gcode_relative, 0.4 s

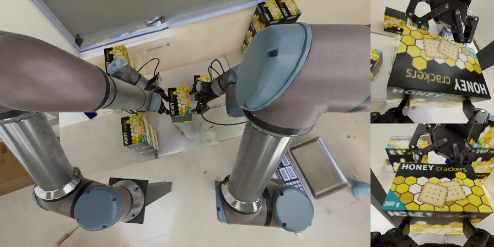R 437 5 363, -5 65 -76, 99 11 3, 88. L 418 111 360, -27 -59 -76, -91 -10 40, 88. Camera 83 1 1175, 29 4 -96, -1 -100 -4

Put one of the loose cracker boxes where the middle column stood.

T1 G91 G1 X-0.3 Y17.1 Z15.3 A0.2 B0.0 C0.7 S87.6
T2 G91 G1 X-0.3 Y17.0 Z15.2 A-0.3 B0.0 C0.5 S87.6
